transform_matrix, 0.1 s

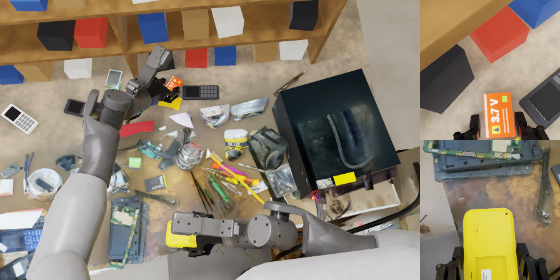R 198 124 41, 12 63 -77, 98 -18 0, 60. L 596 144 22, 55 -44 -71, -63 -78 0, 39. Camera 132 83 931, 31 -3 -95, -11 -99 0
right matrix: 0.142 0.983 0.116 0.198 0.752 -0.183 0.633 0.124 0.644 -0.003 -0.765 0.041; gripper: 0.060
left matrix: 0.551 -0.628 0.549 0.596 -0.446 -0.778 -0.443 0.144 0.705 0.000 -0.709 0.022; gripper: 0.039

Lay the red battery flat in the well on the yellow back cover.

right matrix: 0.142 0.983 0.115 0.197 0.753 -0.183 0.632 0.125 0.643 -0.004 -0.766 0.036; gripper: 0.049
left matrix: 0.549 -0.630 0.549 0.598 -0.448 -0.777 -0.443 0.142 0.706 -0.003 -0.708 0.018
